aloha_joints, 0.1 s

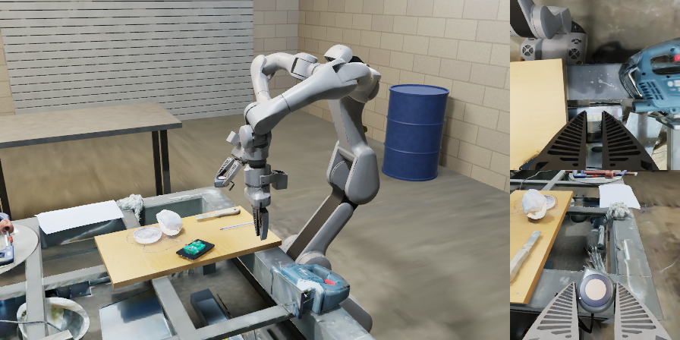R joints 41 -79 -162 -148 89 4 -55, 435 -195 69, 66 11 -74, 16 -99 0, 66. L joints -50 48 149 -74 30 -65 -25, 476 381 95, -5 0 -100, -5 100 0, 25. Camera 984 1676 823, -33 -88 -34, -94 35 0
[-0.869, 0.841, 2.599, -1.289, 0.530, -1.127, -0.437, 0.21, 0.721, -1.376, -2.827, -2.578, 1.555, 0.072, -0.961, 0.55]

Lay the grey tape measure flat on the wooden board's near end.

[-0.869, 0.841, 2.599, -1.289, 0.530, -1.127, -0.437, 0.22, 0.678, -1.231, -2.740, -2.574, 1.596, 0.069, -0.924, 0.40]
